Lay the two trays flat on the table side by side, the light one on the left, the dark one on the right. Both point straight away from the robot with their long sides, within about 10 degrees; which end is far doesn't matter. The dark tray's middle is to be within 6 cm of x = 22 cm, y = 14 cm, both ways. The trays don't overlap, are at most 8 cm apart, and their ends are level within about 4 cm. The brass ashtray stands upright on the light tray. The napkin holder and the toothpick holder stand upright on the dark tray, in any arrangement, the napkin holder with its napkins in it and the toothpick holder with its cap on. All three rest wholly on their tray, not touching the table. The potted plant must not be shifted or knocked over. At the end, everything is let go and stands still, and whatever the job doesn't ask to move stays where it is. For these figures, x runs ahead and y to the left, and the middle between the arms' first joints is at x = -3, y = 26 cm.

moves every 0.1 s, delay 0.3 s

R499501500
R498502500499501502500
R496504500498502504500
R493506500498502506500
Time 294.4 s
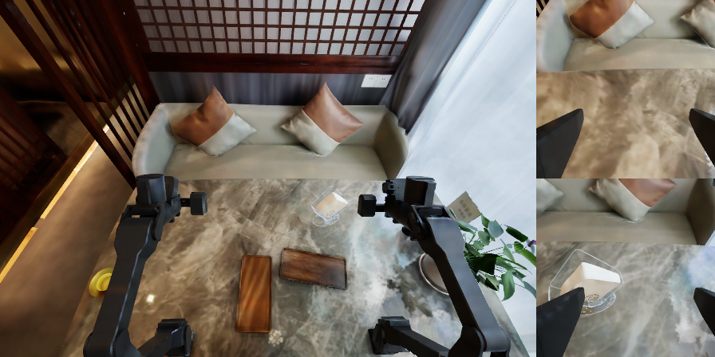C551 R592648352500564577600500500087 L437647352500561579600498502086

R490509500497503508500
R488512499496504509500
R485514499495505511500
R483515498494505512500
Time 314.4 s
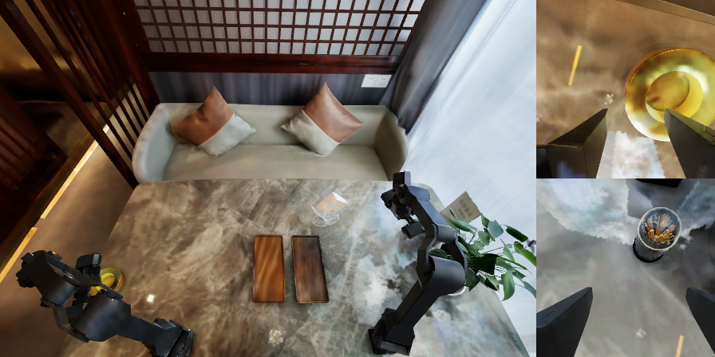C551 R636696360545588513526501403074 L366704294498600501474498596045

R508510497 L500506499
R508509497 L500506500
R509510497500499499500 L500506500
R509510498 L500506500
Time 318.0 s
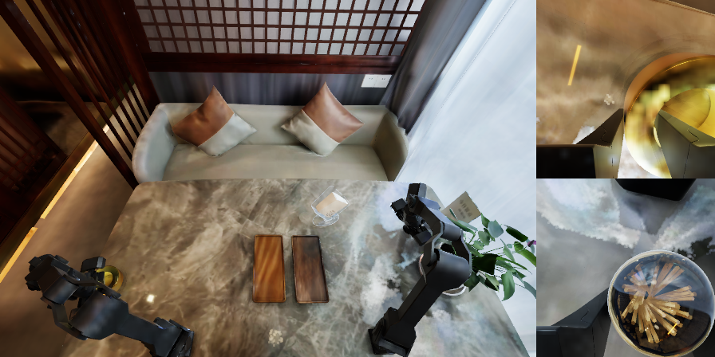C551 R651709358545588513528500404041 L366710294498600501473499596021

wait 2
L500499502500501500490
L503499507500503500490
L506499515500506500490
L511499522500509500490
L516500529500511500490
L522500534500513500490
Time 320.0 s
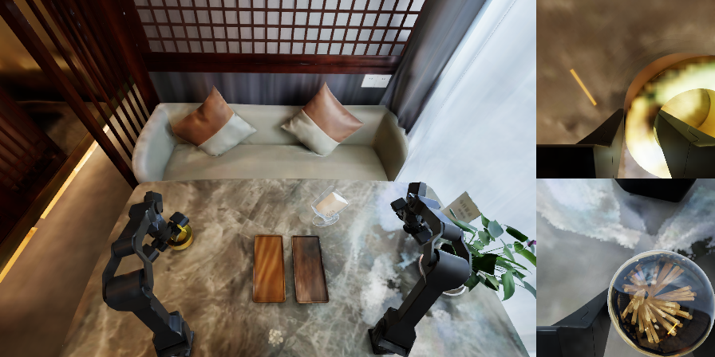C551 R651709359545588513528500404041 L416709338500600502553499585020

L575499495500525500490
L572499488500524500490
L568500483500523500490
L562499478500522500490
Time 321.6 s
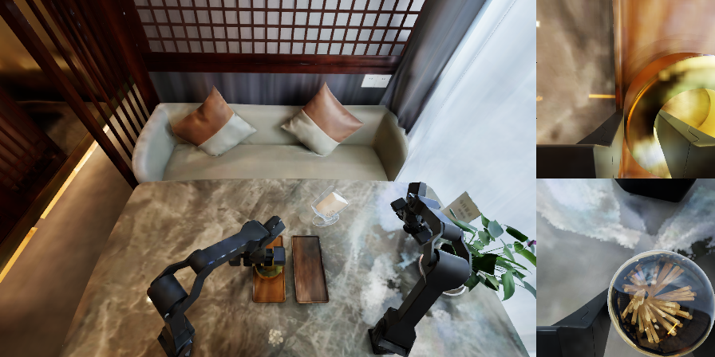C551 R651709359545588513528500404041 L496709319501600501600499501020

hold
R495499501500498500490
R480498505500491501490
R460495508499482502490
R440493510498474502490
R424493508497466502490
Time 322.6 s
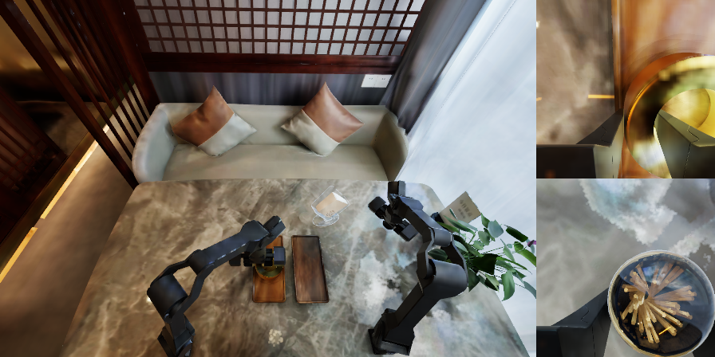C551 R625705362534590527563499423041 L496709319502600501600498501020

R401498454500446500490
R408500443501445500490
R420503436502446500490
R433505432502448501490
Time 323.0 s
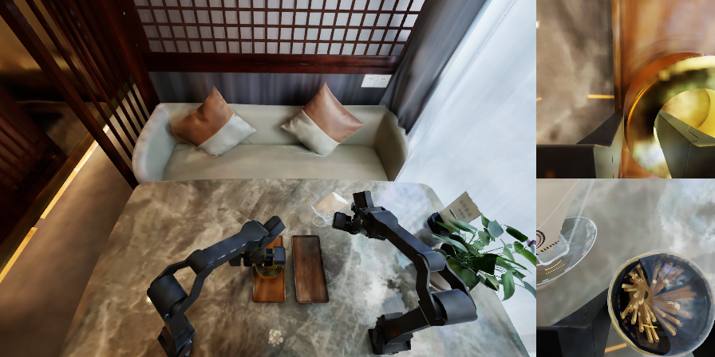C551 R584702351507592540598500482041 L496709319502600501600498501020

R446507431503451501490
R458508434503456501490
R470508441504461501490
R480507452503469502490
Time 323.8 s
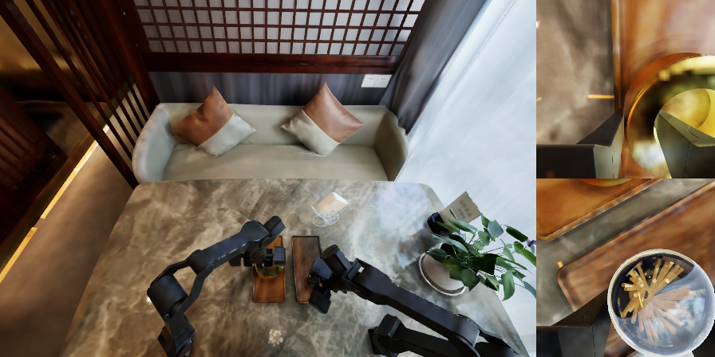C551 R544706303459589522548500588041 L496709319502600501600498501020

hold
hold
hold
R501505499 L500504500
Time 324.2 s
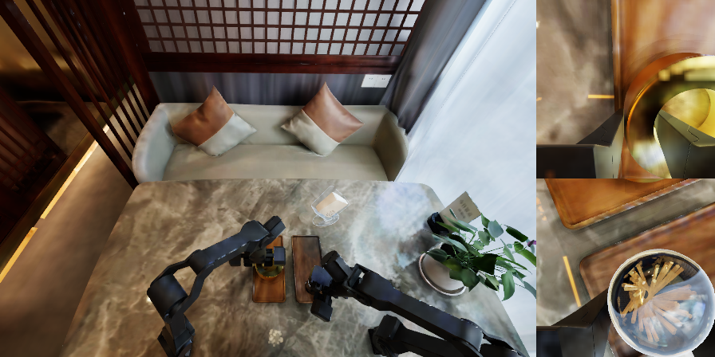C551 R542707300457588520541500591041 L496709319502600501600498501020

R501509500 L499508500
R501511500 L499510500
R501511500 L499510500
R501509499 L500508500
R500507499 L500507500
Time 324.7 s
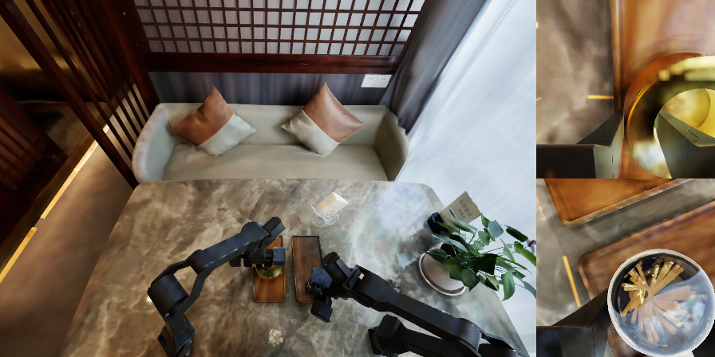C551 R543709300456588520541500591041 L496711319502600501600498501020

R500504500 L500505500
R500503500 L500503499
R500501500500500500526 L499502499500500501516
R500501500500500499526 L499502499500500501516
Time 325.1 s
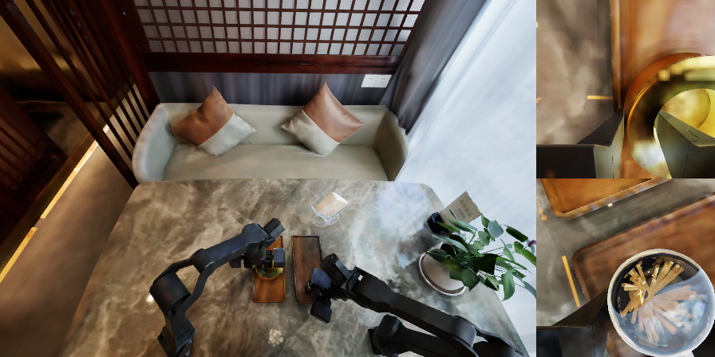C551 R543712300456588520541500591041 L496713319502600501600498501020

R500500500500500499525 L499502500500500500515
R500500500500500500506
hold
hold
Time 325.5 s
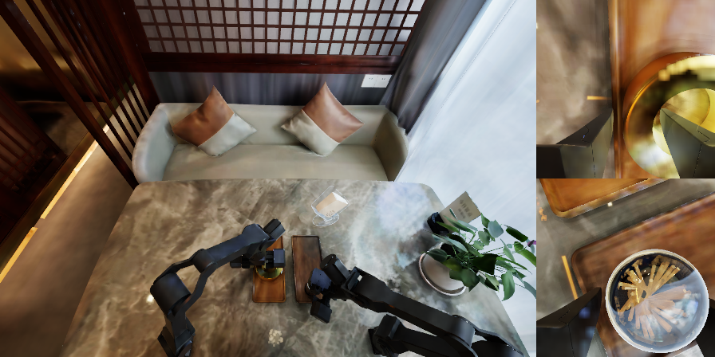C551 R543712300457588520541499591064 L496714319502600502600498501037

hold
hold
R501495500 L500497500
R502489499 L500494500
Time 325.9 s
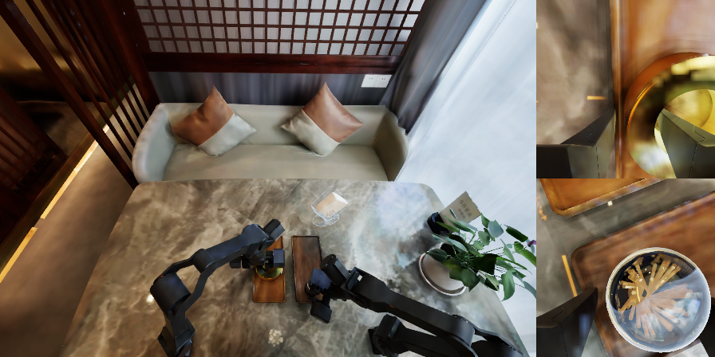C551 R543712300457588520541500591066 L496714319502600502600498501034

R502486499 L500492500
R502487499 L500492500
R502487499 L500492500
R502487499 L500492500
R503487499 L500492500
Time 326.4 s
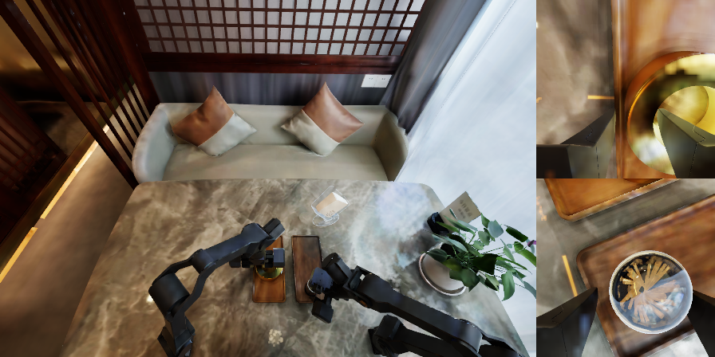C551 R544708299457588520541499591066 L496712319502600501600498501034

R503487499 L500492500
R503487498 L501492500
R502487499 L501492500
R502487498 L500492500
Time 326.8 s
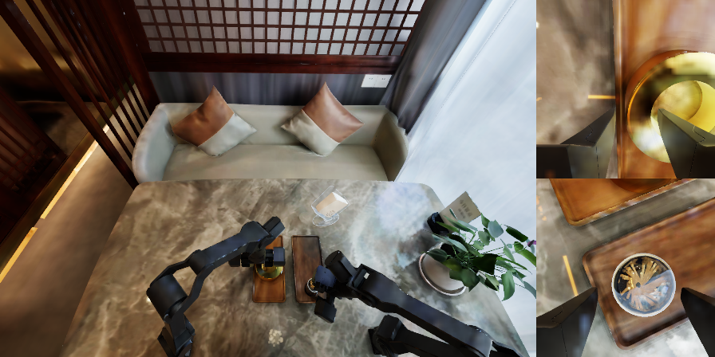C551 R545703299457588520541499591066 L496709319502600501600498501034

R502487499 L500492500
R502492500 L500495500
R501497500 L500498500
hold
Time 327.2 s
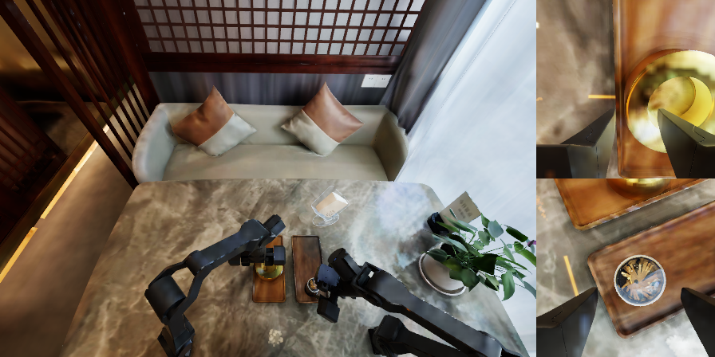C551 R545698298457588520541499591066 L496706319502600501600498501034

hold
hold
L493493503501500500500
L474479508505500500500
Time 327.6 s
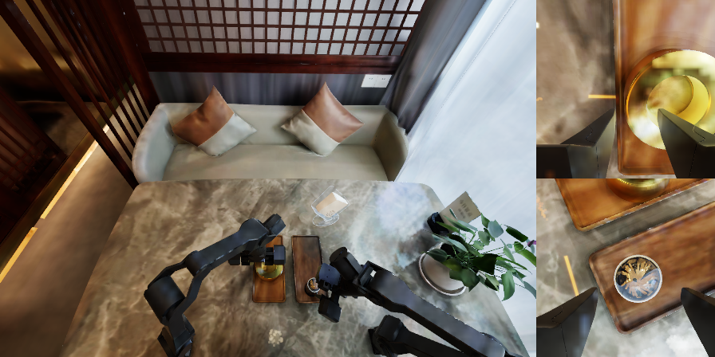C551 R546697298457588520541499591066 L496706319502600501600498501034

L453465511510499500500
L441459508512499500500
L443464503511499501500
L460477499508500501500
L483491498504500501500
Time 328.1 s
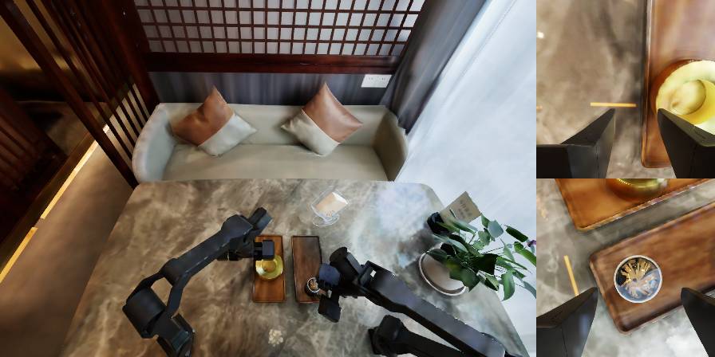C551 R546697298457588520541499591066 L484696321502599510600497502034

L497498499
hold
hold
hold
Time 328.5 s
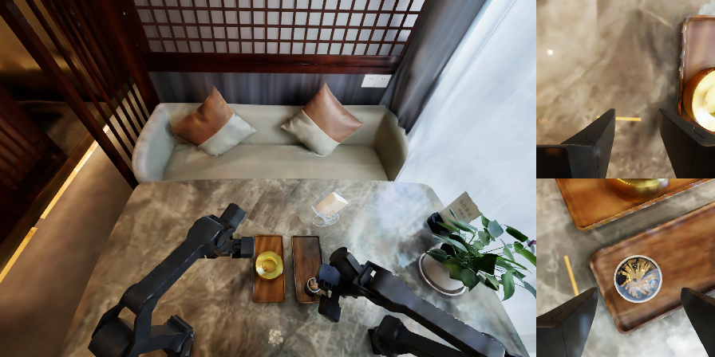C551 R546697298457588520541500591066 L470688321502598519600498502034

R500500501500501500500
R500498503499504499500
R499495507497507499500
R498492510496510499500
R499489514496514499500
R499488517495517499500
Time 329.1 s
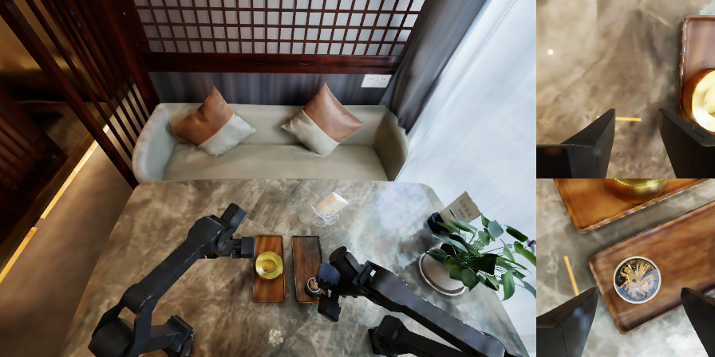C551 R546696299458588520543500590066 L471687321502598519600498502034

R498487520494520499500
R498485523494522498500
R498484526493525498500
R499485528493527498500
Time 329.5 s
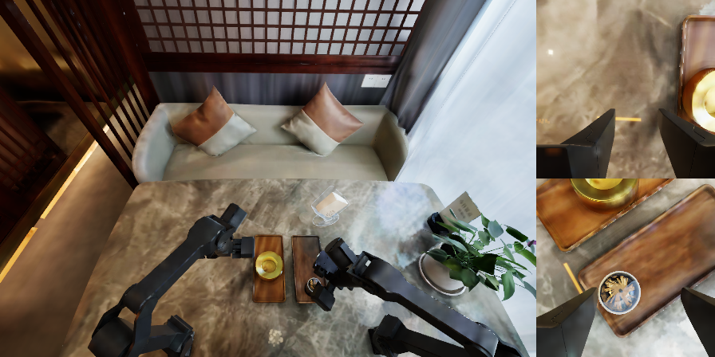C551 R545692305464590523561504579066 L471687321501598519600498502034

R499485530494528499500
R500486531495529499500
R500487533495531498500
R500488534496532498500
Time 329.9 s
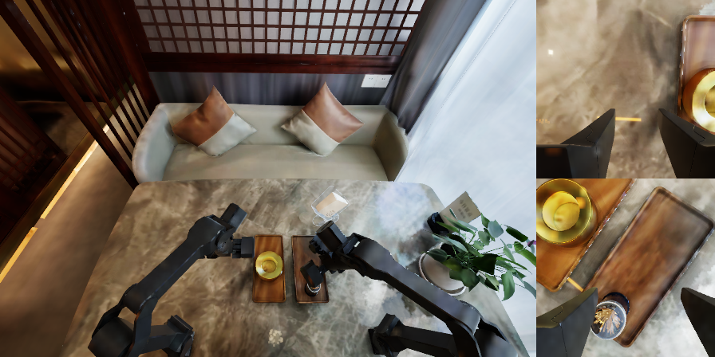C551 R544686315475594525584508554066 L471687321501598519600498502034

R501490534497532499500
R502492534498532499500
R503494534499532499500
R504495534500532498500
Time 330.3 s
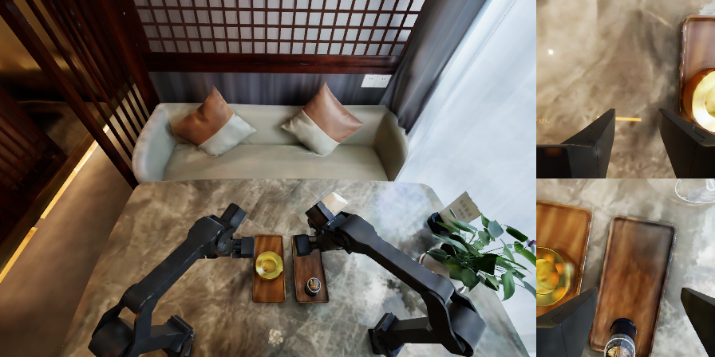C551 R544681328489596527599507513066 L471687321501598519600498502034

R505497533500531498500
R506498531501530499500
R506500529502528499500
R506501527503526499500
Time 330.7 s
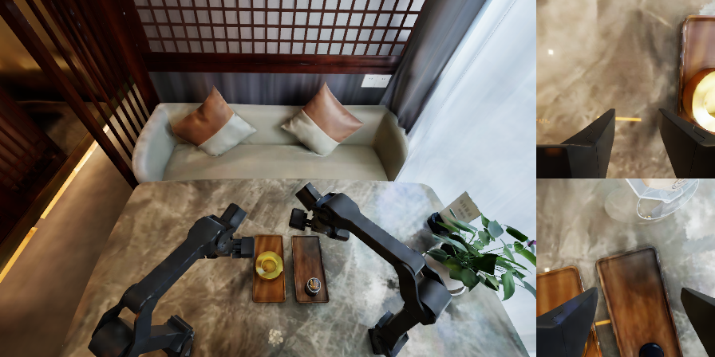C551 R545679342505596528595504470066 L471687321501598519600498502034

R507502525503525499500
R507503523503523498500
R507504520504520498500
R507503517504518499500
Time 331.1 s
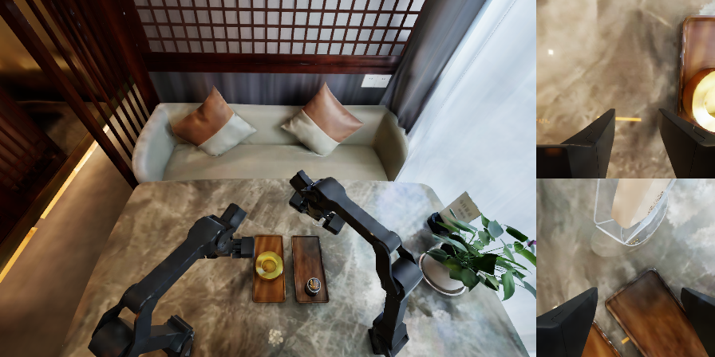C551 R547679353518595527577504436066 L471687321501598519600498502034

R506503514503515499500
R505502511502512499500
R503503508502508499500
R502502505502505500500
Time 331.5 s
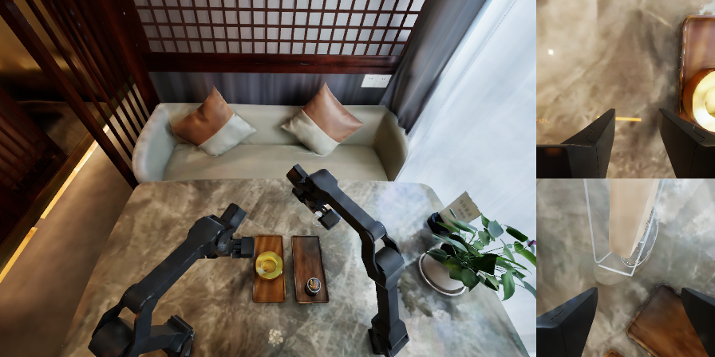C551 R550681361527593526557506418066 L471687321501598519600498502034

R500501502
hold
hold
hold
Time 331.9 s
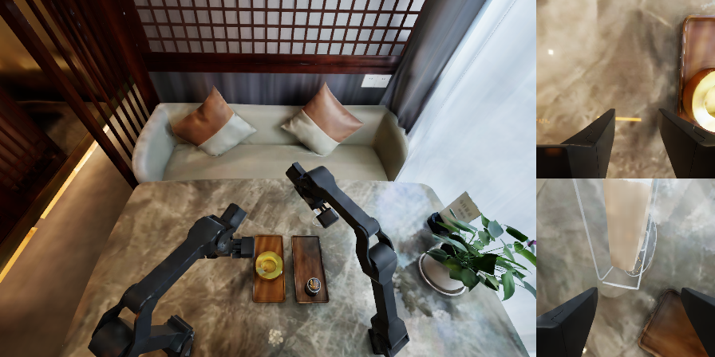C551 R551682363531592525549507413066 L471687321501598519600498502034

hold
R501504504500500500515
R501508508500500500515
R501510510500501500506
R501510510
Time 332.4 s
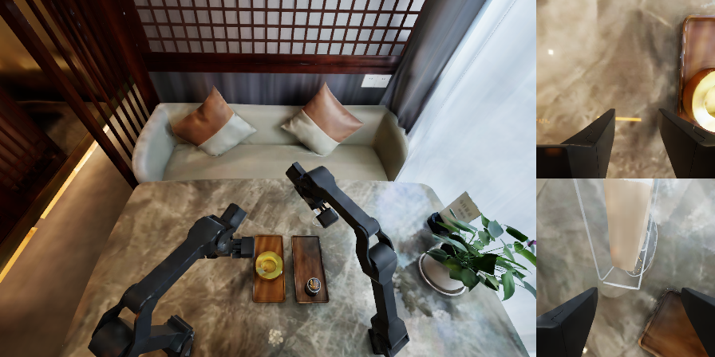C551 R551682364531592525549508413070 L471687321501598519600498502034

R502510509
R502511508
R503512506
R504512505
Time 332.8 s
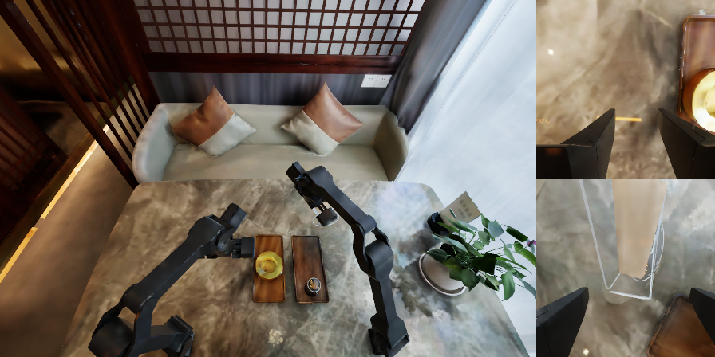C551 R551686367531592525547508412080 L471687321501598519600498502034

R504513504
R503512504
R502508502
R502507502
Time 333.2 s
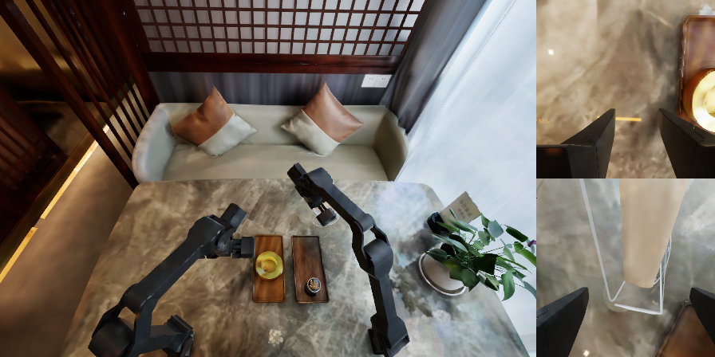C551 R553690369531592525547508412080 L471687321501598519600498502034

R503508502
R502509502
R502507502
R502505502
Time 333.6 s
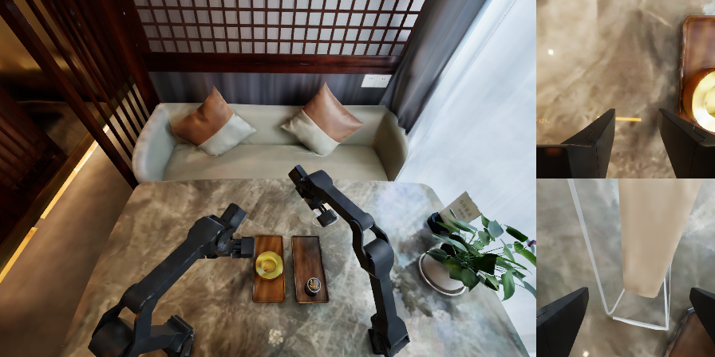C551 R554694370531592525547508412080 L471687321501598519600498502034

R501503501
R501503500
R500502500499500500460
R500501500499500500460
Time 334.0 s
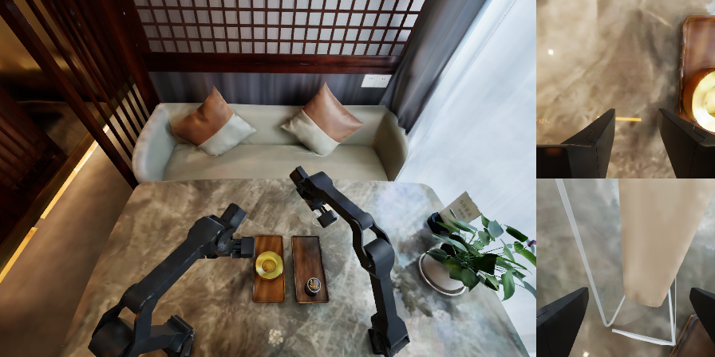C551 R555696371531592525547508412080 L471687321501598519600498502034

R499500500500500500460
R500500500500500500460
R500501500500500500460
R500500500500500500460
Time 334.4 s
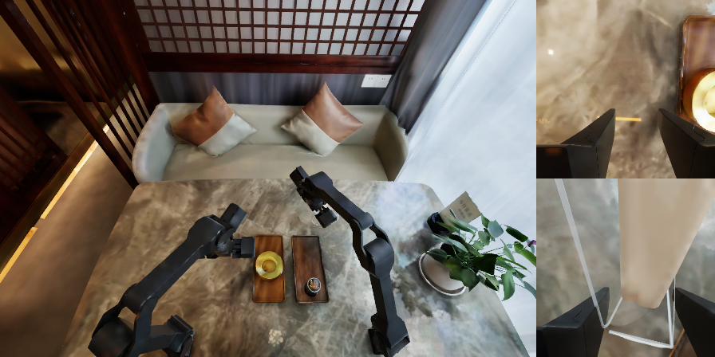C551 R555697371531592524547507412046 L471687321501598519600498502034

R500501500500500500460
R500496501
R500492500
R499489500
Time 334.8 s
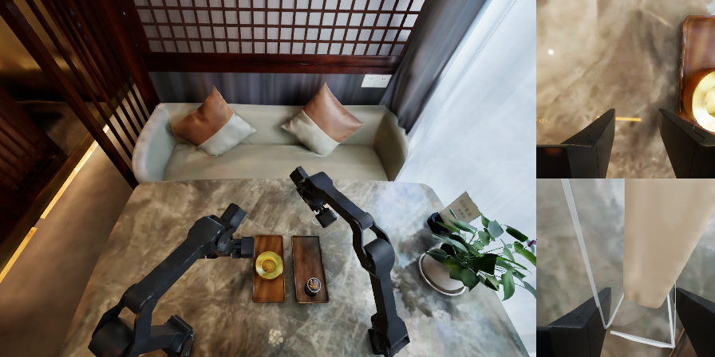C551 R555697371531592525547507412045 L471687321501598519600498502034

R499488500500500500464
R500487500500500500465
R500487500501500500465
R500491500
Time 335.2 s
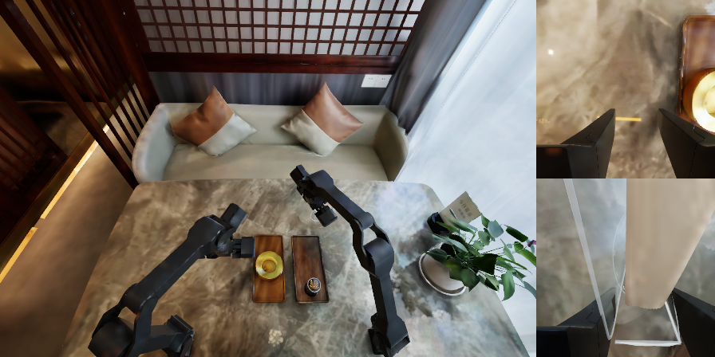C551 R555694371531592524547507412036 L471687321501598519600498502034

R499496500
R500497500
R500497500
R499497501
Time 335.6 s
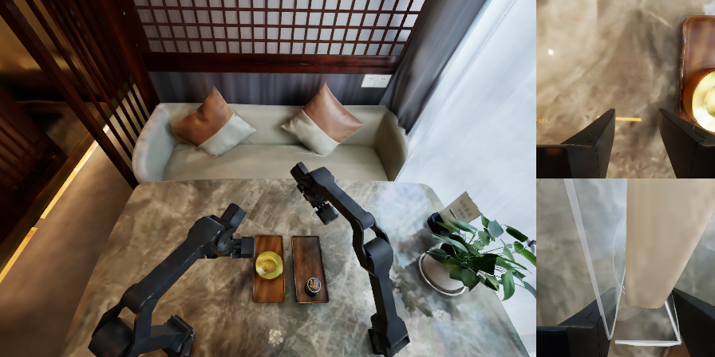C551 R555691371531592524547507412036 L471687321501598519600498502034

R499497501
R500498500
hold
hold
hold
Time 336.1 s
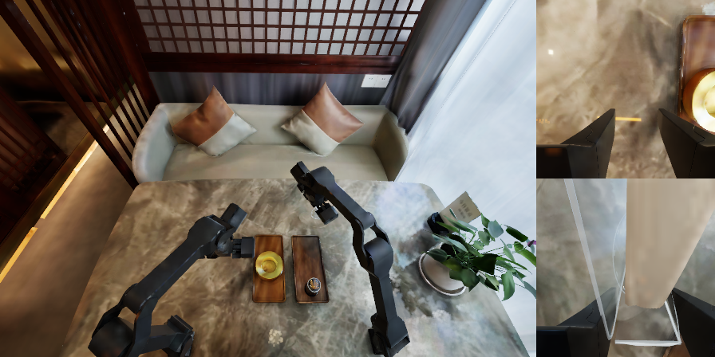C551 R555691371531592524547507412036 L471687321501598519600498502034

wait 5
R498500498499499500490
R492498491499494499490
R485495481498488498490
R478495470497482497490
R476494462497477496490
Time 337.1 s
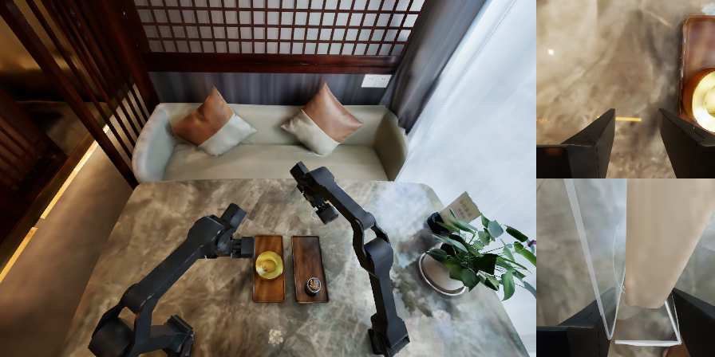C551 R554690370531592524548507413036 L471687321501598519600498502034

R476495455497474496490
R478497450497472495490
R481500445497471494490
R486502444497470494490
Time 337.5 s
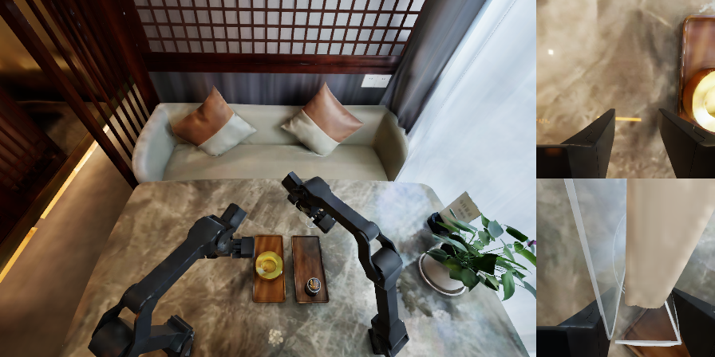C551 R546688358528592529569502428036 L471687321501598519600498502034

R492505446497471494490
R497507451498473495490
R500508457498476495490
R503508464499479496490
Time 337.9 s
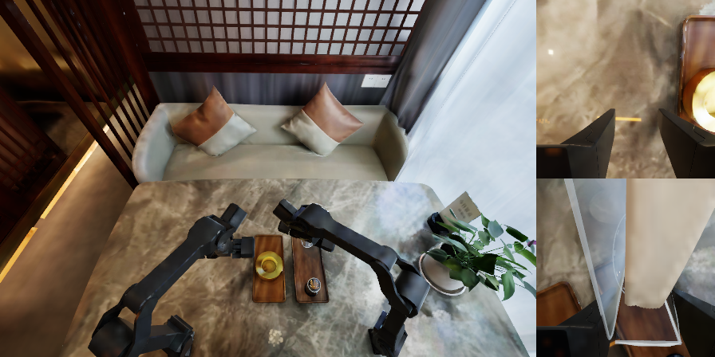C551 R539687336521591535592493462036 L471687321501598519600498502034

R504507473499484497490
R503505484499491498490
R501502494500497499490
hold
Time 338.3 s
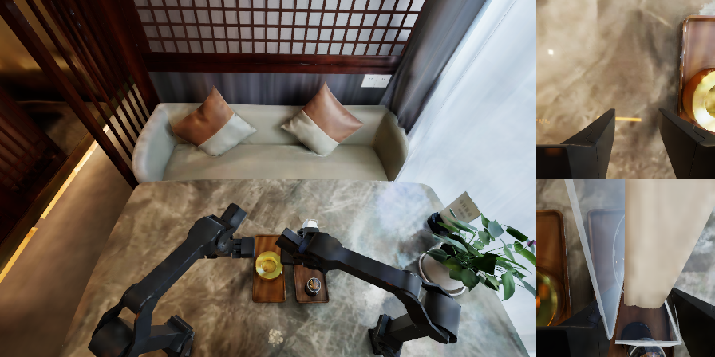C551 R540690320514591538599487493036 L471687321501598519600498502034

hold
hold
hold
R500505500
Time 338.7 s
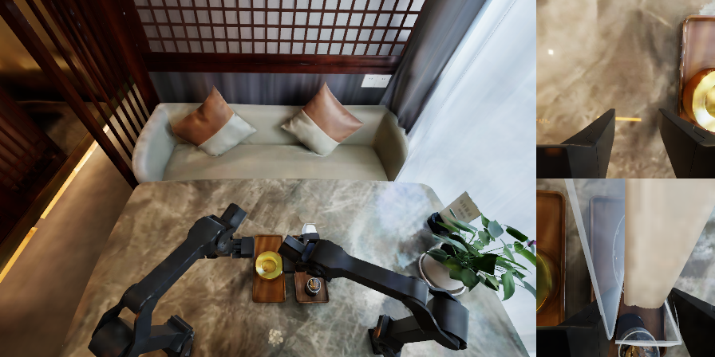C551 R540690317513591539599486499036 L471687321501598519600498502034

R500509501501501500490
R500511501
R500511500502501500490
R500509500
R499507500
R500504500
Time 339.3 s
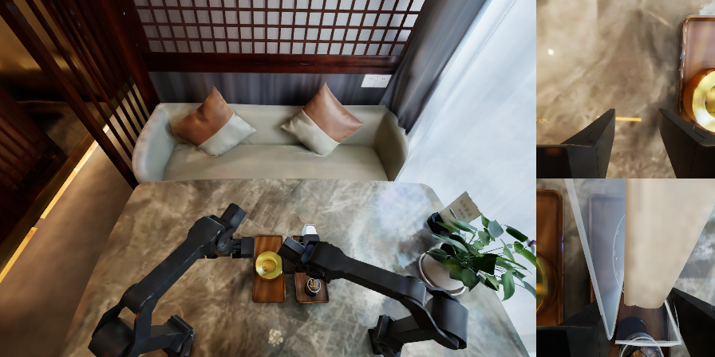C551 R540694317513591540599487497036 L471687321501598519600498502034

R501503500
R500502500500500499523
R499501500500500500523
R500500500500500500522
